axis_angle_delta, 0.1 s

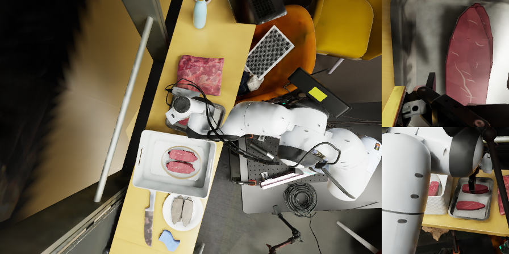R 638 -257 31, -1 0 -100, -97 23 1, 89. Camera 603 -141 1175, 0 -3 -100, -100 2 0

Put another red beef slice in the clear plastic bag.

position: 0.2 -0.2 -0.3; rotation: -0.33 -0.21 -0.92 0.8; gripper: 8.9
